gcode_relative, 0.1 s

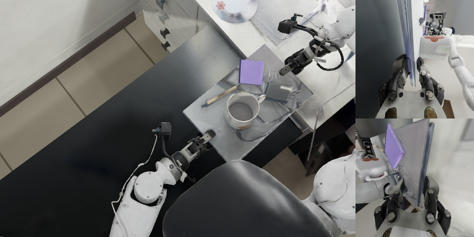R 305 -503 42, 15 64 -75, 3 -76 -64, 49. L 296 -194 27, 6 -98 -17, 2 -17 99, 16. Camera 174 28 1206, 18 -15 -97, -63 -78 0

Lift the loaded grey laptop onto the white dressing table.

T1 G91 G1 X-0.4 Y-1.0 Z-0.4 A-0.2 B0.0 C-0.2 S43.6
T2 G91 G1 X-0.4 Y-1.0 Z-0.3 A0.0 B0.0 C0.0 S0.0
